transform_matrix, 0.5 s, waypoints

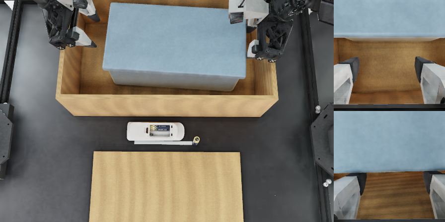R 227 -207 115, 2 26 -97, 100 -7 0, 63. L 251 164 125, -3 -50 -86, -100 6 0, 63. Camera -145 -15 835, 27 1 -96, 0 -100 0
right matrix: 0.072 0.997 0.017 0.227 0.963 -0.074 0.259 -0.207 0.259 -0.002 -0.966 0.115; gripper: 0.063
left matrix: -0.048 -0.998 -0.031 0.251 -0.862 0.057 -0.504 0.164 0.505 0.003 -0.863 0.125; gripper: 0.063

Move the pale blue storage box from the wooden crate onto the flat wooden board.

right matrix: 0.071 0.997 0.006 0.222 0.949 -0.069 0.307 -0.196 0.306 -0.017 -0.952 0.107
left matrix: -0.044 -0.998 -0.054 0.244 -0.868 0.065 -0.492 0.159 0.494 0.025 -0.869 0.108
